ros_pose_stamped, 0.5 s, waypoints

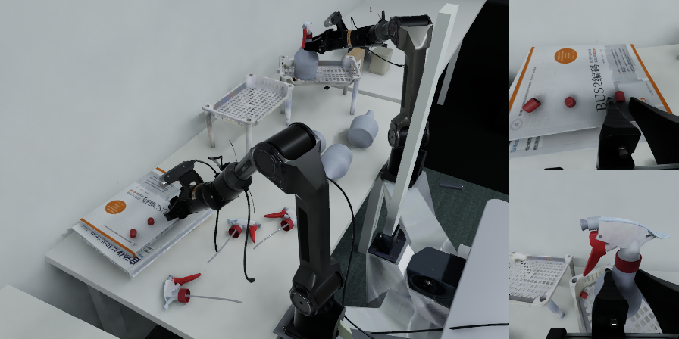R 433 -547 235, 95 10 -29, 11 -99 1, 38. L 413 204 88, 76 -13 -64, -17 -98 -1, 28. Camera -174 795 834, 41 -67 -62, -85 -52 0
right_pose: {position: {x: 0.4325, y: -0.5467, z: 0.2354}, orientation: {x: -0.802, y: -0.046, z: -0.595, w: 0.028}}
right_gripper: {position: 0.0379}
left_pose: {position: {x: 0.4125, y: 0.2037, z: 0.0883}, orientation: {x: 0.902, y: -0.080, z: 0.422, w: 0.034}}
left_gripper: {position: 0.0280}

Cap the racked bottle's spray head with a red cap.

right_pose: {position: {x: 0.4346, y: -0.5477, z: 0.2353}, orientation: {x: -0.802, y: -0.038, z: -0.595, w: 0.023}}
right_gripper: {position: 0.0196}
left_pose: {position: {x: 0.4070, y: 0.2507, z: 0.1205}, orientation: {x: 0.896, y: -0.023, z: 0.443, w: 0.015}}
left_gripper: {position: 0.0337}
